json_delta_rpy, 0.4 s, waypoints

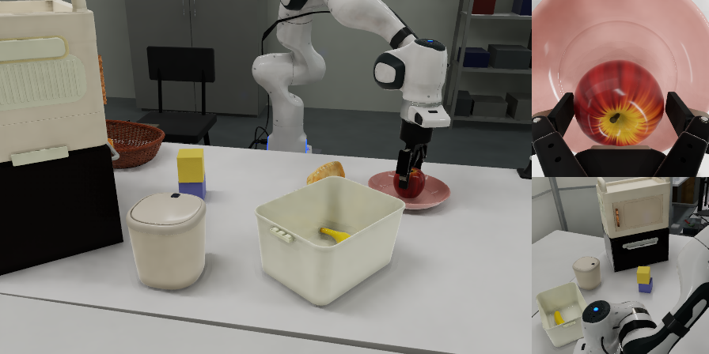R 462 420 43, 0 0 -100, 94 -34 0, 88. Camera 1601 358 542, -88 -24 -41, -27 96 0

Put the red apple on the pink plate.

{"arm": {"position": {"x": -0.8, "y": -1.4, "z": 64.3}, "rotation": {"roll": 0.0, "pitch": 0.0, "yaw": -0.1}}}
